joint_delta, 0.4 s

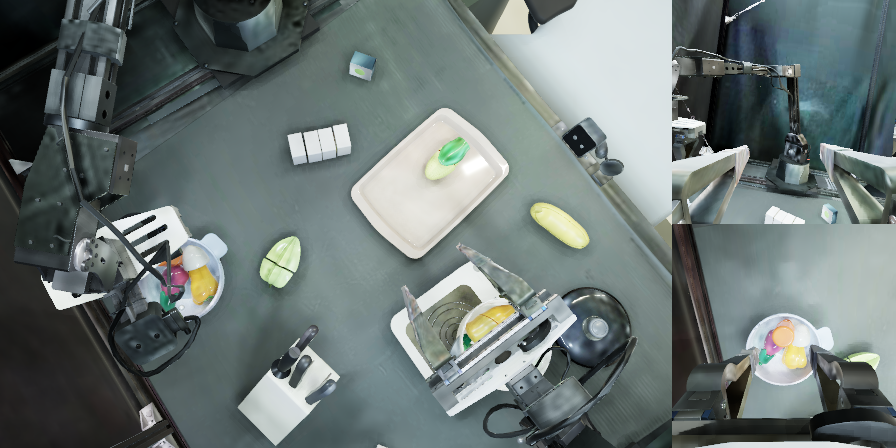R joints -46 18 -6 -1 83 -38, 298 -183 137, -4 -10 -99, -99 11 3, 49. L joints 8 -5 56 3 -66 -11, 49 38 270, 7 -97 25, -99 -4 15, 60. Camera 161 26 758, -12 -17 -98, -82 57 0

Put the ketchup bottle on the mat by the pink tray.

R500513561499427501501
